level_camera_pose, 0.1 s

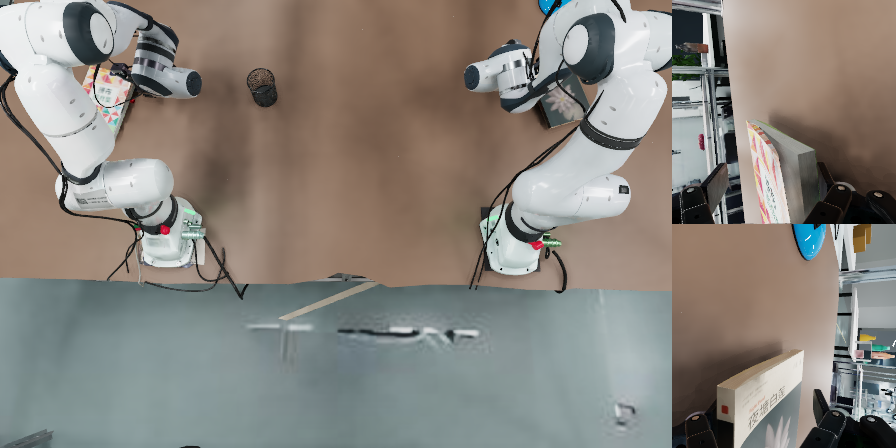R 685 1221 795, 84 44 32, 41 -90 16, 74. L -701 1220 767, -85 43 30, 41 90 -14, 76. Camera 1268, 0 97 23, 100 0 0
R671805449584544532541410516074 L325805442415543530541590486076

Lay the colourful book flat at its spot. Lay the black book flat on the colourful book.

R670804448587537534535407514033 L326804441412537531535593488034
